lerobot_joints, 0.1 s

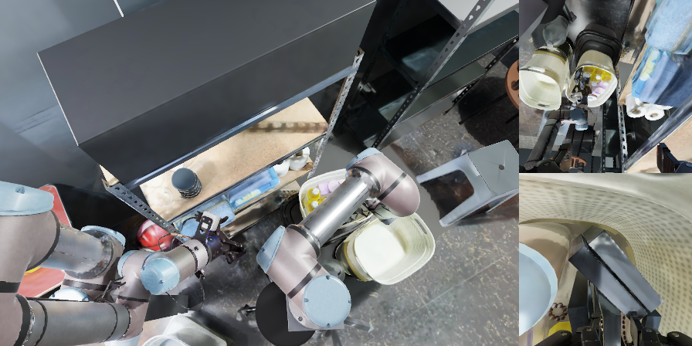R joints 41 12 64 -147 -94 -156, 420 -617 -573, -27 22 -94, -92 -33 19, 34. L joints -11 -83 160 -200 -56 -41, 209 -87 92, 47 -56 -69, 77 64 0, 88. Camera 14 -145 1057, 36 -2 -93, -5 -100 0
{"right_j1.pos": 40.9, "right_j2.pos": 12.4, "right_j3.pos": 64.0, "right_j4.pos": -146.5, "right_j5.pos": -93.8, "right_j6.pos": -156.0, "right_grip.pos": 39, "left_j1.pos": -11.4, "left_j2.pos": -82.9, "left_j3.pos": 160.0, "left_j4.pos": -199.6, "left_j5.pos": -55.8, "left_j6.pos": -40.6, "left_grip.pos": 100}

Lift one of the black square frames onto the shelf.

{"right_j1.pos": 41.3, "right_j2.pos": 11.8, "right_j3.pos": 65.9, "right_j4.pos": -148.1, "right_j5.pos": -93.6, "right_j6.pos": -155.6, "right_grip.pos": 39, "left_j1.pos": -11.4, "left_j2.pos": -82.9, "left_j3.pos": 160.0, "left_j4.pos": -199.6, "left_j5.pos": -55.8, "left_j6.pos": -40.6, "left_grip.pos": 100}
